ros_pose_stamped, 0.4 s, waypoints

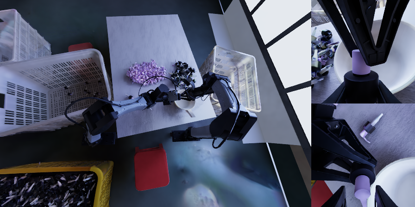R 261 -249 155, 2 71 -70, 64 -54 -54, 32. L 267 -214 124, 22 -86 -45, -96 -11 -25, 29. Camera 31 -11 745, 29 -10 -95, -3 -100 9
right_pose: {position: {x: 0.2613, y: -0.2488, z: 0.1545}, orientation: {x: -0.868, y: -0.313, z: -0.139, w: 0.361}}
right_gripper: {position: 0.0318}
left_pose: {position: {x: 0.2672, y: -0.2142, z: 0.1241}, orientation: {x: 0.592, y: -0.614, z: 0.453, w: 0.260}}
left_gripper: {position: 0.0286}

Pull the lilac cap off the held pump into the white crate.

right_pose: {position: {x: 0.2627, y: -0.2446, z: 0.1503}, orientation: {x: -0.869, y: -0.309, z: -0.154, w: 0.355}}
right_gripper: {position: 0.0316}
left_pose: {position: {x: 0.2665, y: -0.2139, z: 0.1230}, orientation: {x: 0.595, y: -0.614, z: 0.451, w: 0.258}}
left_gripper: {position: 0.0000}
